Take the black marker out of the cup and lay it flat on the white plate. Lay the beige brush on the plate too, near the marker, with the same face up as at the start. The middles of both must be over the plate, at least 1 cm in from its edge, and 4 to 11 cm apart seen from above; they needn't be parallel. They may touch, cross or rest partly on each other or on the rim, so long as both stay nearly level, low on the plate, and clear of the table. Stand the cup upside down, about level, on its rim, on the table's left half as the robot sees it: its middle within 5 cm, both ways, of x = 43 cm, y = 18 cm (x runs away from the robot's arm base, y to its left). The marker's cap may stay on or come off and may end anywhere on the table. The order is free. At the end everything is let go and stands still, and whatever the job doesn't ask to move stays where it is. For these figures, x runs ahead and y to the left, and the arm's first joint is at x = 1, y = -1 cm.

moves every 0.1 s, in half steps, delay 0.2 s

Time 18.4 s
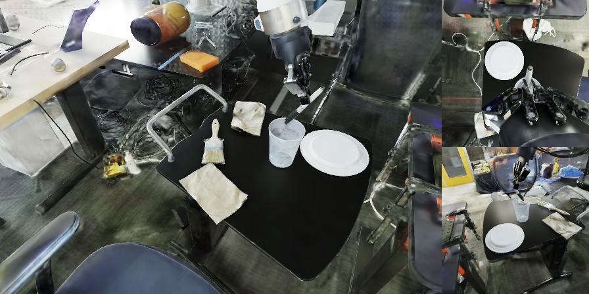C543 R552591384537592484457502410011e619462357

R510484479493506497490
R507482481496504498490
R505482482496504498490
R505480482496504498490
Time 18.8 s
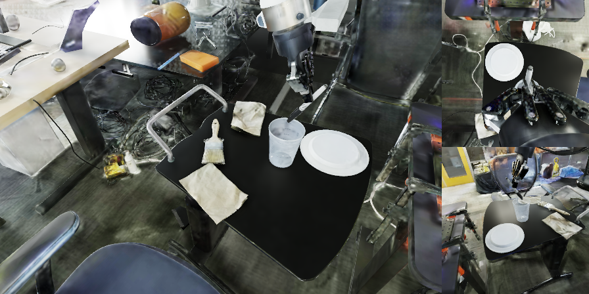C543 R553591383537591484457502410011e620461357

R505480482496504498490
R505480482496504498490
R505480482496504498490
R505480482496504498490
R503482483496504498490
R502484489
R501490494
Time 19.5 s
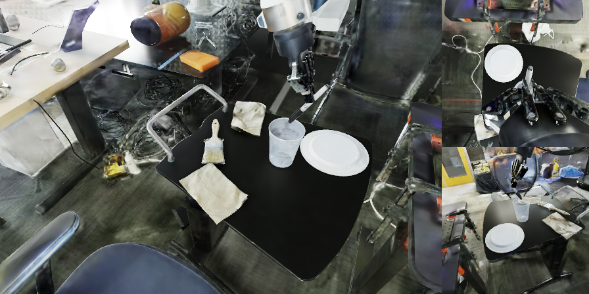C543 R554590382538591483457501410011e620461357

R501494497
hold
hold
hold
